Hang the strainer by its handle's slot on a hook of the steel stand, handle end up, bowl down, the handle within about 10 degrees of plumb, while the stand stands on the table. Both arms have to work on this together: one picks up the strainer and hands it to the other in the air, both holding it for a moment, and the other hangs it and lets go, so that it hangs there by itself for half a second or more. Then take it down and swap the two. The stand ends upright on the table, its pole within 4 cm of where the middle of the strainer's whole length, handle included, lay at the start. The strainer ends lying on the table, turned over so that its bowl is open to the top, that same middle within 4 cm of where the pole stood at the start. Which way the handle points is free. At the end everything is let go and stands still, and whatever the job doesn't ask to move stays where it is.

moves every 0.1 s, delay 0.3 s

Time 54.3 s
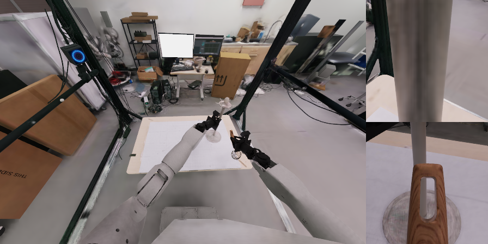C550 R583650345476538589597500526022e634626194 L571648384581518556557499418018e465637264 E500549

L500487500
L500476500
L490474498501498500490
L480471499502496499490
L471474498503494498490
L465479499503493498490
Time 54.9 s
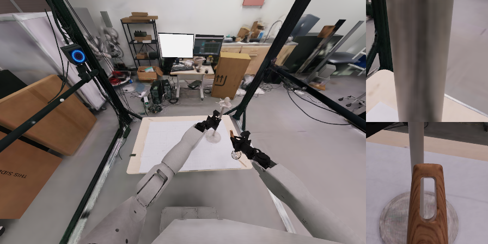C550 R583650345476538589597500526022e634626194 L570647383580522556558498419018e463638263 E500549

L465482496503493497490
L466484494503493497490
L467483494503493497490
L466482495503494497490
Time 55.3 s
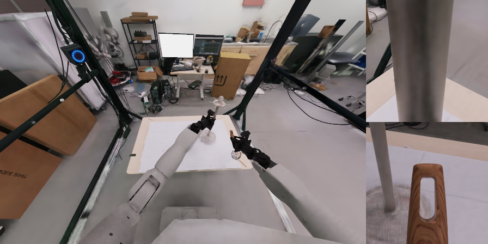C550 R583650345476538589597500526022e634626194 L555645382573523564566499425018e455641257 E500549

L465481496503493497490
L464481497504492498490
L466482496504493498490
L467482495503494498490
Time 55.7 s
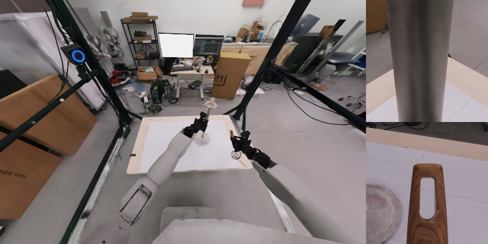C550 R583650345476538589597500526022e634626194 L539645379565523572574499433018e447645248 E500549

L465482495503493498490
L465481496504493498490
R496507511496500499490 L465482496504493498490
R492515523492500498490 L465483496503493498490e492503481
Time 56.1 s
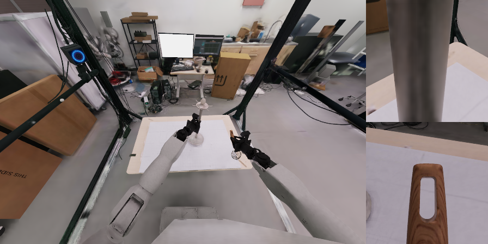C550 R583650345476538589597500526022e634627196 L524645377557523578581500441018e441647240 E500549

R491515532491500498490 L465483495503493498490e494503480
R494509536492500498490 L467482495504492498490
R493510535492500498490 L467483494504493498490
R491511534492500498490 L466483495504493498490
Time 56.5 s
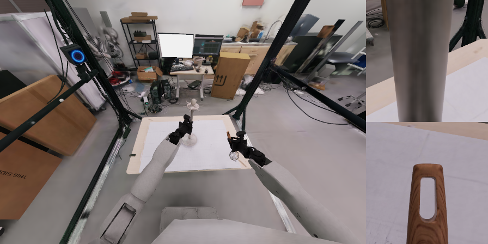C550 R580659351477550583596500527022e632629204 L509645375549523584587499450018e436648232 E500549

R490514532491500498490 L464483496504493499490
R490514532491500498490 L464482496504492499490
R491512533491500498490 L464482496504493498490
R490512534491500499490 L465482496504493498490
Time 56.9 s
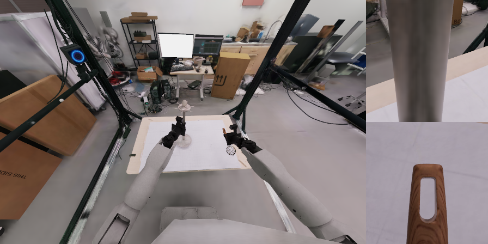C550 R577665361479561577596499527022e627633218 L497645373541523588591500458018e434649225 E500549

R489512534491500499490 L466483496504493499490
R488512533491500498490e489492545 L466482495504493499490
R488513533491499498490e490488547 L465482496504493499490
R490513534491499498490 L464482496504492499490
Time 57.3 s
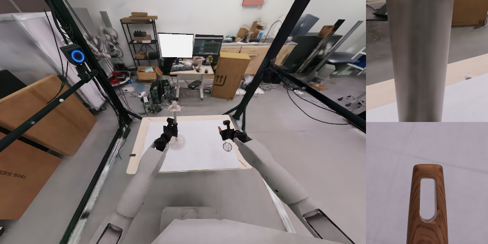C550 R574673372482572567596500527022e620634233 L482645371531523592595500468018e430649219 E500549

R496510538491501497490 L465483496504493499490
R492511536492501497490 L475487497504495499490
R485515532492499499490e482482547 L484490499505497499490
R486515525492499499490e487480541 L491490500505498499490
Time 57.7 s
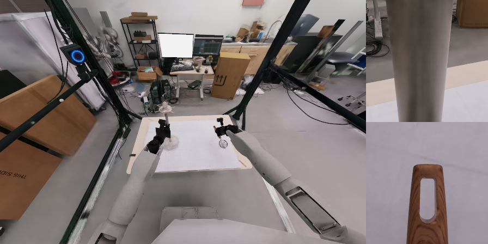C550 R572682383485582556596500526022e614631250 L467645369521523595598500478018e427648214 E500549

R494518521494500499490e489483533 L496493501504499499490
R501516520 L498494503504499499490
R501512513499501500490 L498494503504499499490
R498513505 L499496502
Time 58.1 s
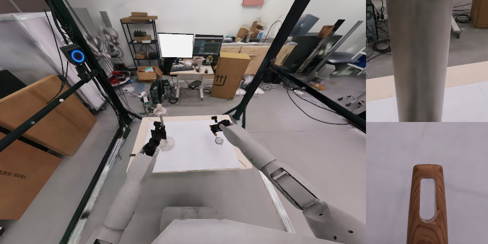C550 R565691391485588545596502528022e608627264 L462647367518523596598500482018e426648211 E500549

R496514501 L500499502
R495514500e501494505 L500500502
R497511500e503493506 L500501501
R501508501 L500501501
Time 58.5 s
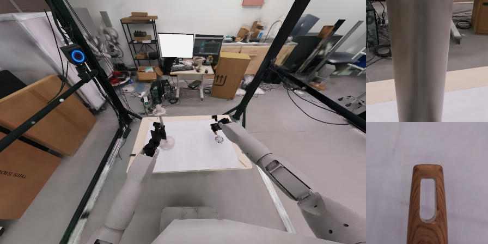C550 R568695396487588546596501526022e605625269 L462647368517520596598499482018e426648210 E500549

R505499507 L500500501
R502500506
R499504502
R499505502e502494505
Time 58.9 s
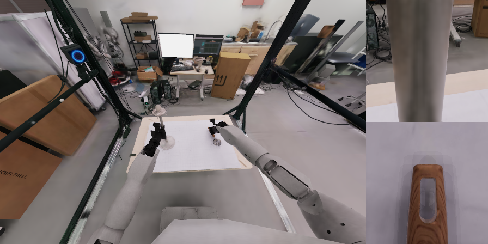C550 R566702394486589544596502527022e605624270 L462648368518518597598499482018e427648210 E500549

R498504501e504493505
R499499502
R501497503
R500498501
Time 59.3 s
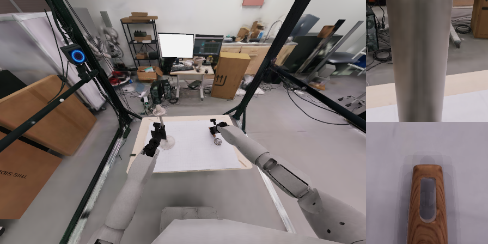C550 R567703394487588545596501527023e605624271 L462648368518518597598500482018e427648210 E500549

R499498501
hold
R499499501501500500522 L500499500500500500538
R500499501501500500522 L500499500500500500538
R500499500500500500519 L501499500499500500531
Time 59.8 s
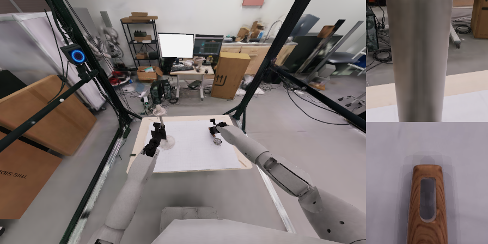C550 R567703395486588545596501527022e605623271 L462647368518518597598500482018e427648210 E500549

L501500499499500499511
hold
hold
hold
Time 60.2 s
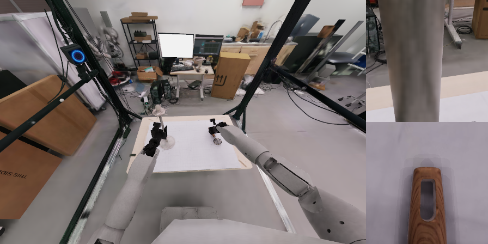C550 R567703395486588546596501527043e606623271 L462647369517518597598501482053e427648209 E500549

R502486493 L497499485
R504473486 L495499470
R506467485 L495502463
R511474486 L494505467
R509483485e524489492 L495502475
R503492490e519488499 L496500486
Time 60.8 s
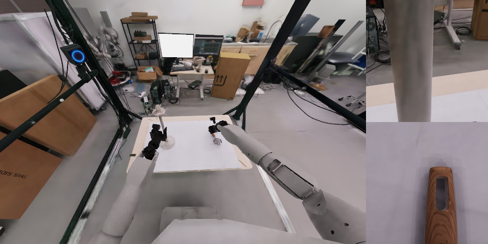C550 R566693393485587547596502528043e611622268 L461646360518518597598500482053e426648204 E500549

R504490494 L498498489
R507485499 L497497489
R502484498 L497497488
R501490496e513487502 L498502488
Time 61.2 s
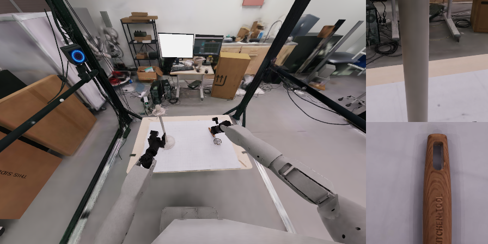C550 R569691387487589544596501527043e618620265 L460648353518519597598500482053e423646195 E500549

R502492496e515484504 L498501491
R506490498 L498499492
R507484504 L497498492
R503486501 L498498492
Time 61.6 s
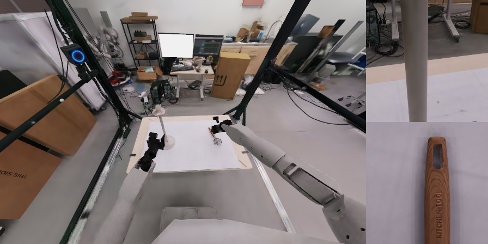C550 R568688384485589543596502528043e622617265 L459648349518519597598500482053e422645191 E500549

R501493499e510486505 L499499494
R500497499e509487506 L499499497
R504494503
R505491507 L499498500
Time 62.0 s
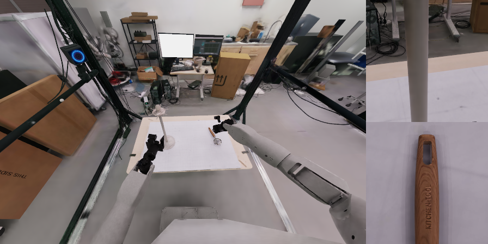C550 R569685384485588545596502527043e625615265 L459648347518519597598500482053e422645189 E500549

R502495503 L499498500
R500497501
R500498501
hold
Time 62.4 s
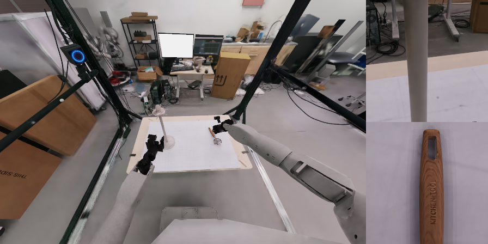C550 R569684384486588545596502527043e626613266 L458648347518519597598500482053e422645189 E500549

hold
hold
hold
hold
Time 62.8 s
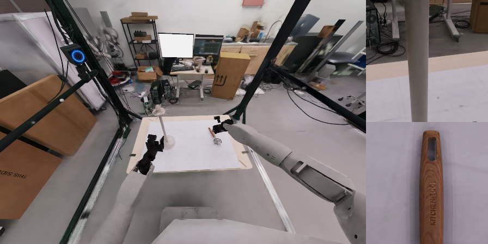C550 R569684384486588545596502527043e626613266 L458648346518519597598500482053e422644189 E500549

hold
hold
hold
hold
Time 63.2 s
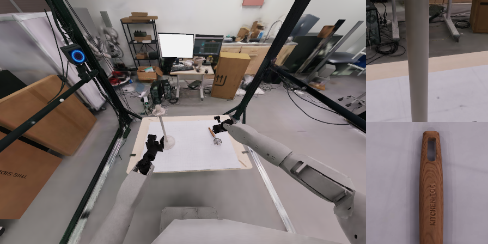C550 R569684384486588545596502527043e626613266 L458648346518519597598500482053e422644189 E500549

hold
hold
hold
hold
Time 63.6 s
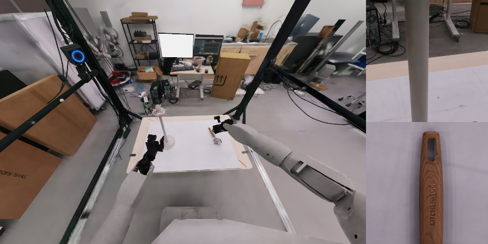C550 R569684384486588545596502527043e626613266 L458648346518519597598500482053e422644189 E500549

done
